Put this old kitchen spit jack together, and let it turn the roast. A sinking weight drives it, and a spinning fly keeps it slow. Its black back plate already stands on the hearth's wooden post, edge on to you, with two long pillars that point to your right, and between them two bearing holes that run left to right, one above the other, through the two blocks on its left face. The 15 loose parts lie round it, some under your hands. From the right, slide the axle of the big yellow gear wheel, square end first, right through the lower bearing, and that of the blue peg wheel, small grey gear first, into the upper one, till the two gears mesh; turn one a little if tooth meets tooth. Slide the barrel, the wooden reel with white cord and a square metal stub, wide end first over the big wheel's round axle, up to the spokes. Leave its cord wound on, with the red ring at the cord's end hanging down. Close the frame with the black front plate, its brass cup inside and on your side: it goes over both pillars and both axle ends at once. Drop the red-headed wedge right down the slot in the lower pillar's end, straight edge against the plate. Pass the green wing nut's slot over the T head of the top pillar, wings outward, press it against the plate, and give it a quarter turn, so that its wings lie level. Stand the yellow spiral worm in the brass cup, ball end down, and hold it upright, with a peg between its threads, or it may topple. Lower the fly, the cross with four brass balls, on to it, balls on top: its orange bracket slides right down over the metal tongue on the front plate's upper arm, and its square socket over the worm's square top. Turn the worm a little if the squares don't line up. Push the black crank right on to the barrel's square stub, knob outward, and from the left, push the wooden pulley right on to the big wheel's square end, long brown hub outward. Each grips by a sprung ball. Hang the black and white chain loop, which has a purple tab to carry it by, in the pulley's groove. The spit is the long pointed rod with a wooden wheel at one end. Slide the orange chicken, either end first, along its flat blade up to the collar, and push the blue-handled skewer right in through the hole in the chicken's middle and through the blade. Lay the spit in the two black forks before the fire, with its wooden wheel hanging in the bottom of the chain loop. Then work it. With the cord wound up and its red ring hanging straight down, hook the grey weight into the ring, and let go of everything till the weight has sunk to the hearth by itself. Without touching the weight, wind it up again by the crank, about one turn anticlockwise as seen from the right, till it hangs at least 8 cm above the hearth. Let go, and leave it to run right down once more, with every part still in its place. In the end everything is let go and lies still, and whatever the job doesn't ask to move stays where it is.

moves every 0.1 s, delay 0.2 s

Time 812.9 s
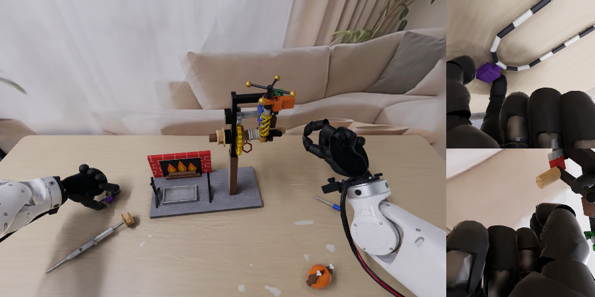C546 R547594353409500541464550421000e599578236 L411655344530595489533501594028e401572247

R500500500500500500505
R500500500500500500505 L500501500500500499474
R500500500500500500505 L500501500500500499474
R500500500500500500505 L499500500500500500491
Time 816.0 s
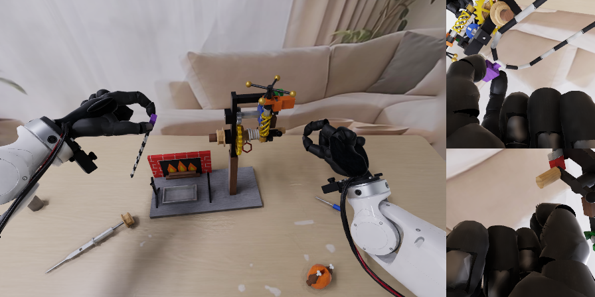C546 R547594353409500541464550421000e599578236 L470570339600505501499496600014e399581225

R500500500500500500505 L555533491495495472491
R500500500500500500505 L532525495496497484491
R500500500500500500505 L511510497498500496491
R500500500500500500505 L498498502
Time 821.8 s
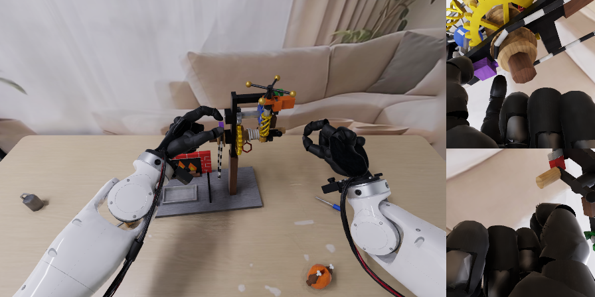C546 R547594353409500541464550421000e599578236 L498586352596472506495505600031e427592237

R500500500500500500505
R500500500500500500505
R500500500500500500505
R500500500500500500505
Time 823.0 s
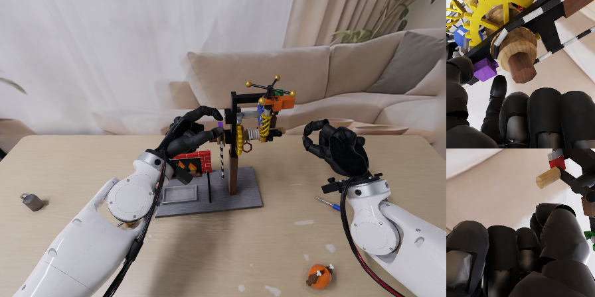C546 R547594353409500541464550421000e599578236 L497586352596471506495505600031e427592237

R500500500500500500505
R500500500500500500505
R500500500500500500505
R500500500500500500505
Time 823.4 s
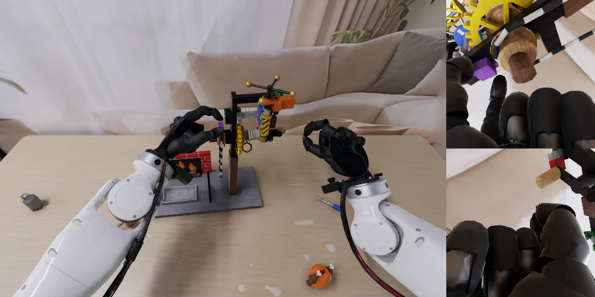C546 R547594353409500541464550421000e599578236 L497586352596471506495505600031e427592237

R500500500500500500505
R500500500500500500505
R500500500500500500505
R500500500500500500505
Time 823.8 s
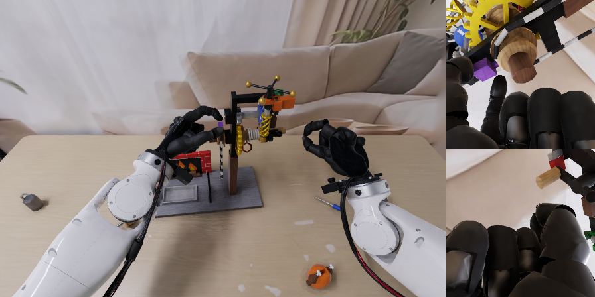C546 R547594353409500541464550421000e599578236 L497586352596471506495505600031e427592237

R500500500500500500505
R500500500500500500505
R500500500500500500505
R500500500500500500505
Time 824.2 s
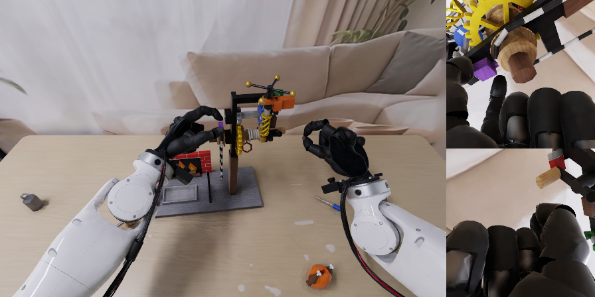C546 R547594353409500541464550421000e600578235 L497586352596471506495505600031e426592237

R500500500500500500505
R500500500500500500505
R500500500500500500505
R500500500500500500505
R500500500500500500505
R500500500500500500505
R500500500500500500505
R500500500500500500505
R500500500500500500505
R500500500500500500505
R500500500500500500505
R500500500500500500505
R500500500500500500505
R500500500500500500505
R500500500500500500505
R500500500500500500505
R500500500500500500505
R500500500500500500505
R500500500500500500505
R500500500500500500505
R500500500500500500505
R500500500500500500505
R500500500500500500505
R500500500500500500505
R500500500500500500505
R500500500500500500505
R500500500500500500505
R500500500500500500505
R500500500500500500505
R500500500500500500505
R500500500500500500505
R500500500500500500505
R500500500500500500505
R500500500500500500505
R500500500500500500505
R500500500500500500505
R500500500500500500505
R500500500500500500505
R500500500500500500505
R500500500500500500505
R500500500500500500505
R500500500500500500505
R504509477495499498540 L487503499500500500496
R508517453491498495540 L474507498
R509522441489496494539 L464516495499498504500
R507521441489496495525 L462521491497496506500
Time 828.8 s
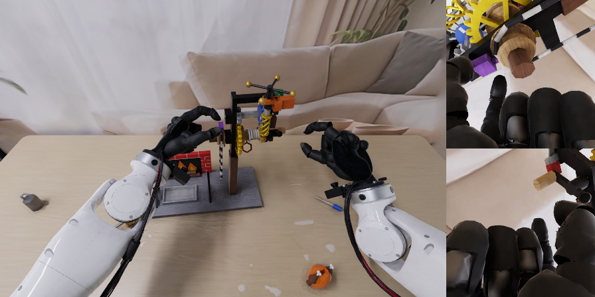C546 R550597344409506540467546418035e605574230 L493586351596471506495504600031e424592235

R507522442489496494510 L460527483496494511500
R507523442489496494500 L459532478495493515500
R508528444488496494500 L458534476495492516500
R509533445487496494500 L459533475495491516500
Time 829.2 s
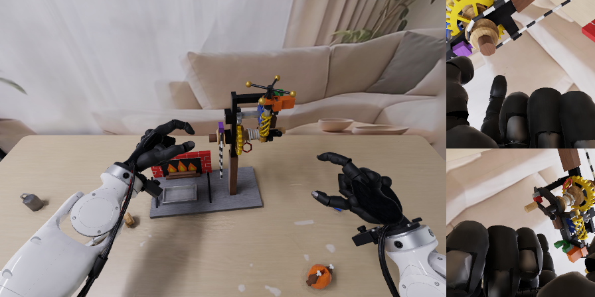C546 R554606321408519534474535410059e617561217 L476597346598486515486508599031e414591226

R511539451486496493500 L460533475494491516500
R512544457485496492500 L460532475494492516500
R513550465484496492500 L459532475495492516500
R513554471484495492500 L459533476495492516500
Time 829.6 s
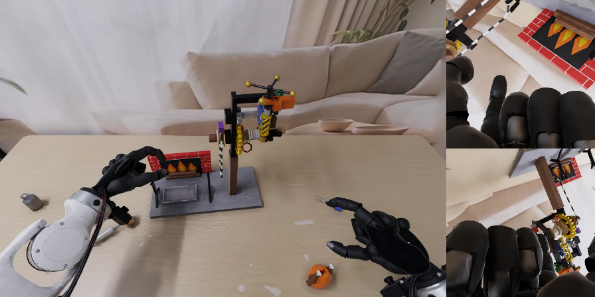C546 R558621301409534523483520404059e622552213 L459610336595511528471511595031e403587212

R515556475485496491500 L460534475494492516500
R515556476485496491500 L460533476494491516500
R509532486491497495500 L460533476495491516500
R504509497 L460533475495492516500
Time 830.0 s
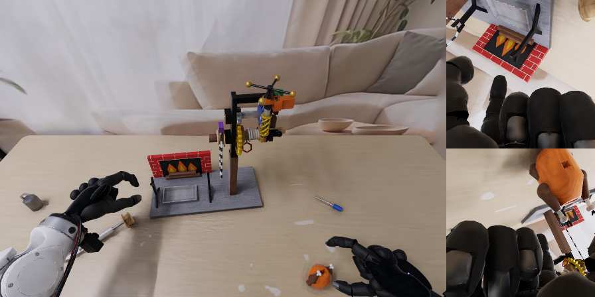C546 R564643290413549508490499400059e622552212 L442624327586535538457509590031e396581202

L460533475494492516500
L460533476494492516500
L460533476495492515500
L459534475494491516500
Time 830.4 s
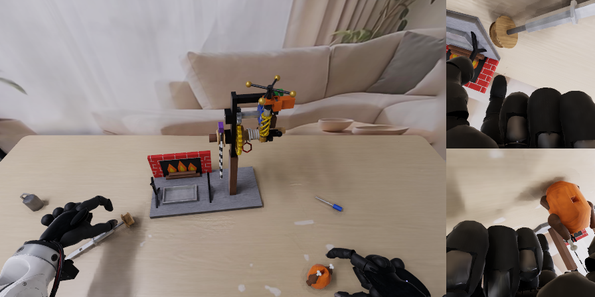C546 R565646289414550506491497400059e622553212 L425637318570557544444504583031e393577196

L475521484496495509500
L494507494
hold
hold
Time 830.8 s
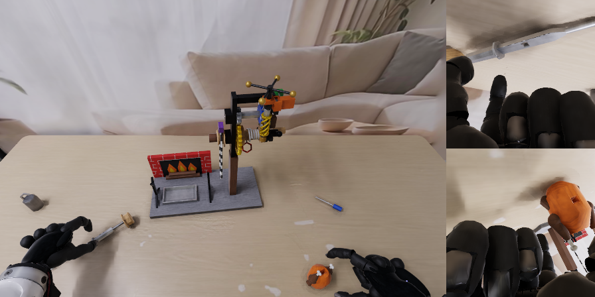C546 R565646289414550506491497400059e621553212 L415645312558567546438500579031e392576193

hold
R498501500 L500503501
R495502500500501500500 L502506501
R495503500 L504505502
R493502500 L505505502
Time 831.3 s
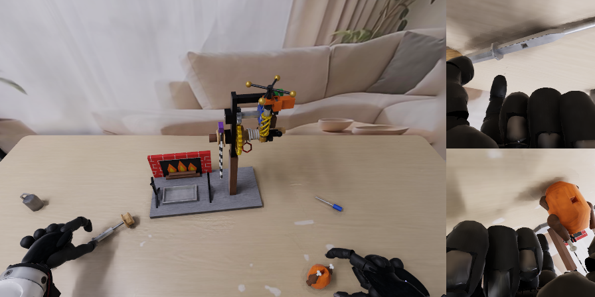C546 R564646289414550506491497400059e621554212 L415646312558567546438500578031e392576193

R493503500501501500500 L505505502
R494502500 L504505502
R494503499 L504505502
R494503499 L505505503
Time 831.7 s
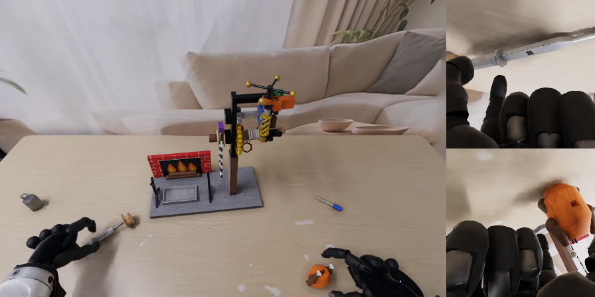C546 R562647290414550508490498401059e621556212 L416648313558567546438500578031e394578194

R494503499 L505505502499500499500
R494503500500501500500 L505505503
R493503500 L505505503
R494503500 L505505502
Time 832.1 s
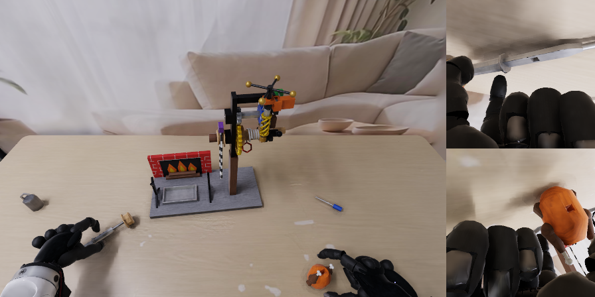C546 R560648290414550508489498401059e620557212 L418650314558567546438501578031e395579195

R494503500 L504505503
R494503500 L505506503
R495503500 L505505503
R495504500 L503503501
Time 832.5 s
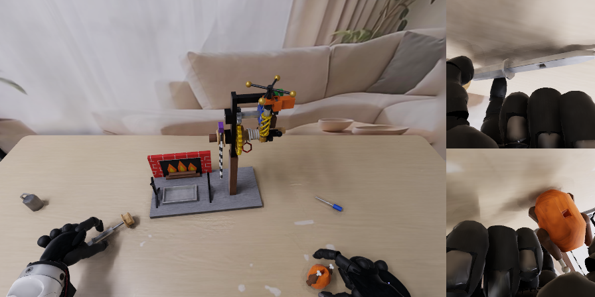C546 R557649290414550509489498401059e619559212 L419652315558567545438501578031e397581196

R495504500
R496504500
R498502500
hold
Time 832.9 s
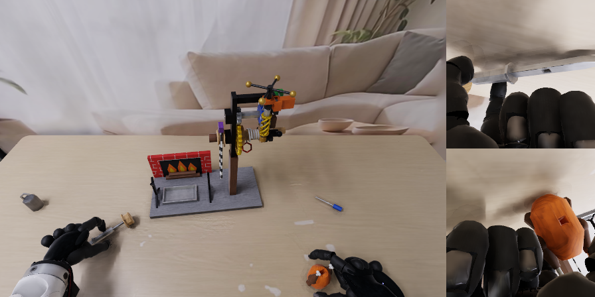C546 R555650290414550509489498401059e618561212 L420652315559567545438501578031e397582197

hold
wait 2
R500500500500500500460 L501500500500500500471
R500500500500500500460 L500500500500500500471
R500501499499500500463 L500500500500500500494
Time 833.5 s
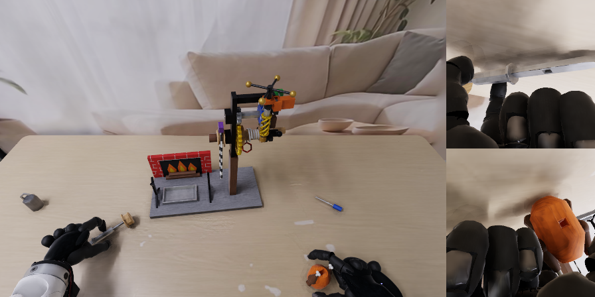C546 R555650290414550509489498401041e618561212 L420653315559567545438501578011e397582197

R500502498499500500464 L500500500500500500494
R500502498499500500464 L500500500500500500494
R500502498
R500502498
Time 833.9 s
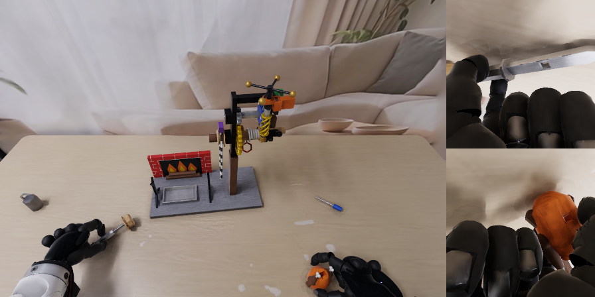C546 R555650290414550509489498401040e618561212 L420653315559567545438501578011e396581197

R500501498
R500502498
R500502499
R500501499
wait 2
L500485500
L500470500
L515464500500505511494
L530469498499510521494
L544478496499515524494
L546484496498516526494
